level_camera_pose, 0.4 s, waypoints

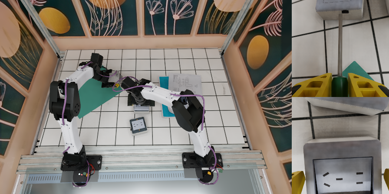R -28 881 452, 2 97 25, 100 -2 -2, 92. L -172 861 575, 61 78 16, -9 27 -96, 18. Camera 933, 0 87 49, 100 0 0
R493720363502597525600498498092 L457715394561578516491527404018

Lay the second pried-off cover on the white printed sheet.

R493720363501597525600499497082 L457715394560578517492528404000
